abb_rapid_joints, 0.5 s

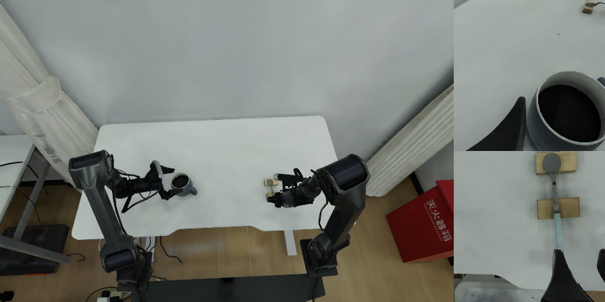R joints 21 102 -15 15 -11 9, 207 -231 107, 29 7 -95, -3 -100 -9, 36. L joints 17 132 -44 86 -62 -7, 325 197 103, 31 -82 -48, -93 -37 4, 100. Camera -144 -4 1079, 52 -2 -85, -6 -100 -1
T_ROB_R: MoveAbsJ [20.6,102.4,-14.5,15.1,-10.9,8.8], vmax, fine, tool0;
T_ROB_R: g_MoveTo 36.4;
T_ROB_L: MoveAbsJ [16.9,132.3,-43.8,86.1,-61.6,-6.7], vmax, fine, tool0;
T_ROB_L: g_MoveTo 99.8;

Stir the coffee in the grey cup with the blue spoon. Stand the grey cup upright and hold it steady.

T_ROB_R: MoveAbsJ [24.5,117.0,-20.1,17.4,-15.8,6.2], vmax, fine, tool0;
T_ROB_R: g_MoveTo 36.2;
T_ROB_L: MoveAbsJ [14.0,137.0,-45.9,81.2,-61.3,-2.6], vmax, fine, tool0;
